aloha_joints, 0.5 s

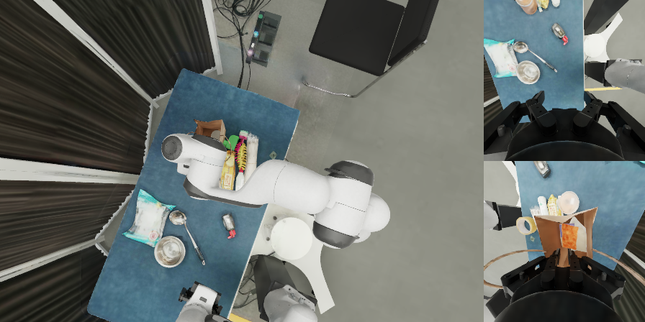R joints 36 8 -31 -115 -6 113 -138, 536 -232 255, -14 -17 -98, 97 17 -17, 19. L joints 0 -40 -1 -153 0 113 46, 332 245 309, -1 1 -100, -100 3 1, 85. Camera 362 -160 1422, 3 -7 -100, -91 -40 0
[0.004, -0.692, -0.017, -2.675, -0.006, 1.972, 0.802, 1.00, 0.625, 0.133, -0.548, -2.011, -0.098, 1.969, -2.415, 0.22]

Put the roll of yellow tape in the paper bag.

[0.004, -0.692, -0.017, -2.675, -0.006, 1.972, 0.802, 1.00, 0.614, -0.081, -0.560, -2.065, -0.096, 1.933, -1.915, 0.42]
